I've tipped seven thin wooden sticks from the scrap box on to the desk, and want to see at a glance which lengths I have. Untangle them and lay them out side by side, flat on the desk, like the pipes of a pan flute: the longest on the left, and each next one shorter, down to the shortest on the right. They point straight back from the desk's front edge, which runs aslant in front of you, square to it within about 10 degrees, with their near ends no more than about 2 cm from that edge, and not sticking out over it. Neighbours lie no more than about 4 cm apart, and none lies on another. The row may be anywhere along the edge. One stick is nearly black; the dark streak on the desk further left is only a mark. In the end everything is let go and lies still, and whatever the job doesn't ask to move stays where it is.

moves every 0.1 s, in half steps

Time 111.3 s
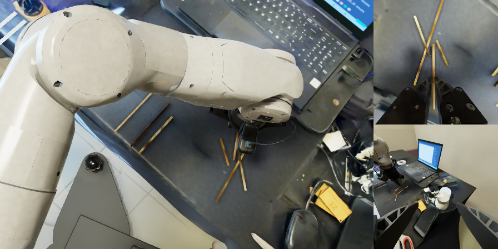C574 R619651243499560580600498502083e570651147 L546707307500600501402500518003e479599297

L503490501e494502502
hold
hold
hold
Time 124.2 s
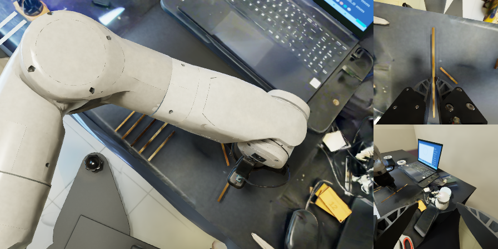C574 R619651243499560580600498502083e570651147 L546706290500600500415500552003e472610300

L474486517
L446488539500504500498
L423494553500508500498
L403500568500508500498
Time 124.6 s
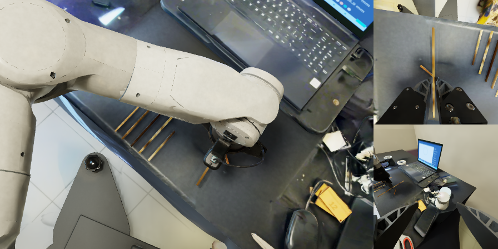C574 R619651243499560580600498502083e570651147 L534704299500600500417500555003e460607302

L396502568500508500498
L391502572500508500498e394506497
L392500570500508500498e396512490
L394506569500508500498
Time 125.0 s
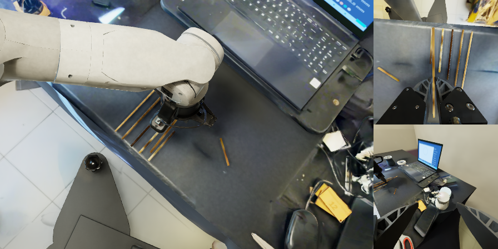C574 R619651243499560580600498502083e570651147 L511703314500600501420500561003e439607301

L396508568500508500498
L404522561498506501498
L417534555498504501498
L445536531
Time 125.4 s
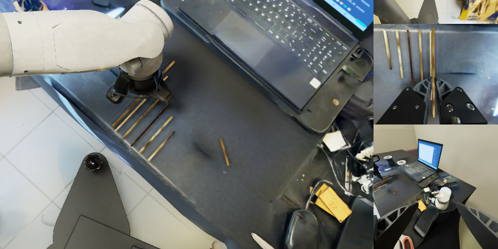C574 R619651243499560580600498502083e570651147 L494708326500600501424500565003e427609297

L468528519
L489518506
L494512502e509484503
L499506498e510482505
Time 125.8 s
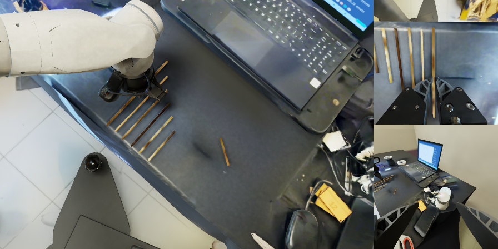C574 R619651243499560580600498502083e570651147 L491711327500600500423501564003e427610297

L497502503
hold
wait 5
L500500500500502500514
L500500500500502500513
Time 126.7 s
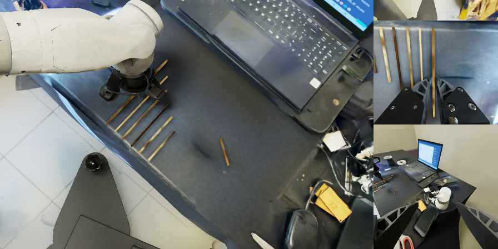C574 R619651243499560580600498502083e570651147 L491711328500600500424500565010e427608298

L499488498500500500509
L499476498e503470501
L518464490500490500505e514458504
L535458480500482500505
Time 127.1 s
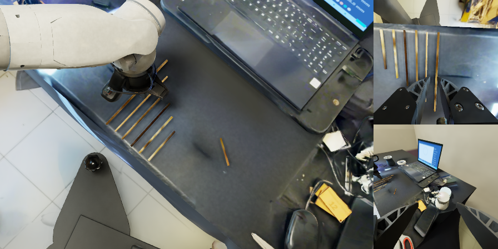C574 R619651243499560580600498502083e570651147 L493706326500600499420501560017e430604298

L564474458500468500500
L584490442500454500500
L597496430501450502500
L601496429500446500500
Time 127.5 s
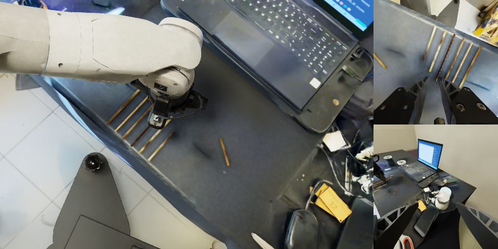C574 R619651243499560580600498502083e570651147 L511704314500600500404500528019e441602301

L605500423498446501500
L604500425498446501500e578544508
L598504434500450500500e574550501
L589508437497452499500
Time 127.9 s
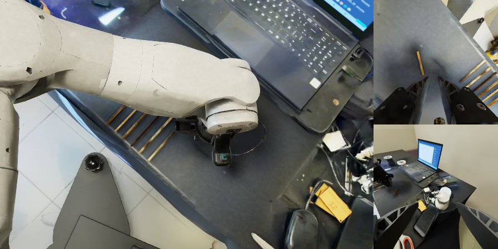C574 R619651243499560580600498502083e570651147 L531705300500600499401500488019e457609302

L563508456499466498500
L538508475500480500500
L518506490500492500500
L508500497
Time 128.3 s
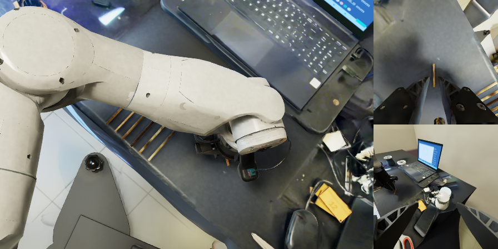C574 R619651243499560580600498502083e570651147 L538706295500600499403500475019e464613301

hold
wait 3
L503508501
L503518501
L500524500
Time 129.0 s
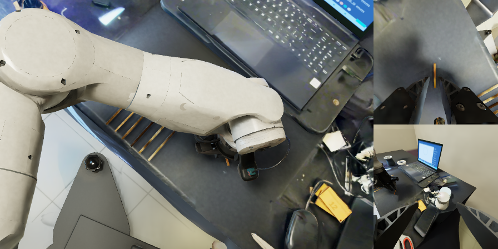C574 R619651243499560580600498502083e570651147 L539708295501600499403500475019e465614301

L499526498
L499520498
L499514498
L500506500500500500481
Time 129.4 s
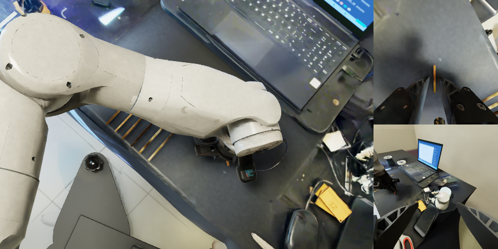C574 R619651243499560580600498502083e570651147 L539711295501600499403500475013e465616301

L500504500500500500481
L500502500500500500493
hold
hold
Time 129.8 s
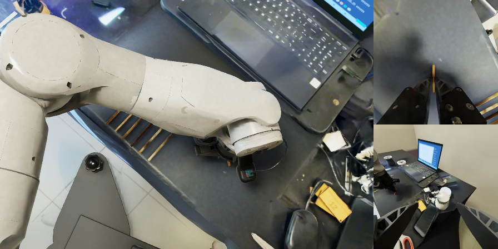C574 R619651243499560580600498502083e570651147 L539711295501600499403500475003e465616301

hold
L498492501
L498482501
L500470500
L502462499
L501474502
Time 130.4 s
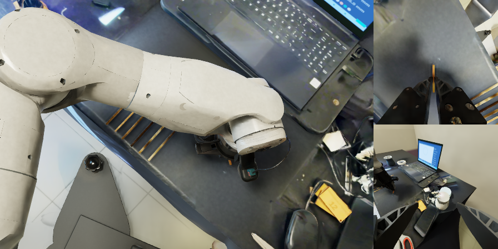C574 R619651243499560580600498502083e570651147 L539706295501600499403500475003e464613301

L501490502
hold
hold
L489490497500510500499
L476484497500520500499
